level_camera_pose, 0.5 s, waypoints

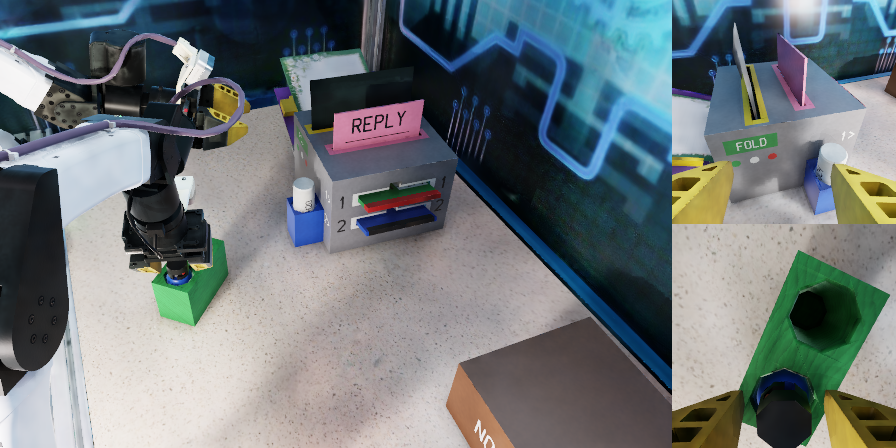R -197 567 534, -2 97 24, 99 -1 12, 43. L -128 466 746, 98 17 6, 7 0 -100, 54. Camera 658, 2 67 74, 100 -3 0
R451642383498597524599499512043 L468616436598517506507500400054

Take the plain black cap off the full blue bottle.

R450642383497597524599500512000
